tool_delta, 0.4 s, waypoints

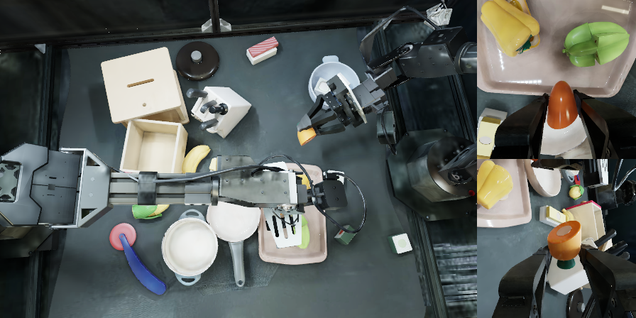R 142 585 208, -77 43 -46, -53 -84 10, 28. L 77 650 50, 6 100 -6, 15 -7 -99, 27. Camera 714, 1 97 24, 100 -1 0

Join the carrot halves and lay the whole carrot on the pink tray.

R500500500500500500472 L506501485500503499473
